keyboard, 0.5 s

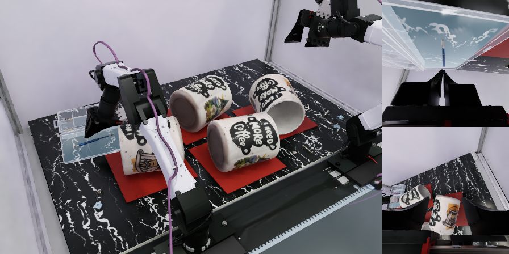R 368 461 1106, -45 37 81, 88 32 34, 86. L -342 698 894, -36 93 -10, 47 9 -88, 0. Camera 752, 0 60 80, 100 0 0

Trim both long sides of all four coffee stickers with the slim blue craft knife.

L> d2 f5 w2 i5 e1 l9 z26
